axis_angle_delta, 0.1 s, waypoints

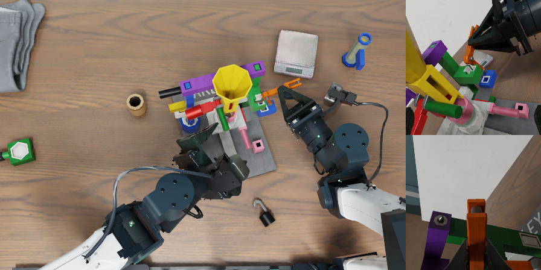R 369 -129 186, 86 50 -8, 9 -30 -95, 12. L 242 -8 221, 74 -63 -25, -65 -58 -48, 90. Camera 22 38 925, 33 0 -95, 0 -100 0

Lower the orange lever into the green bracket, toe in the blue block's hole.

right position: -0.1 0.2 -0.1; rotation: 0.88 -0.25 0.40 0.3; gripper: 0.0
left position: 0.0 0.1 0.0; rotation: -0.53 0.42 -0.73 0.8; gripper: 9.1
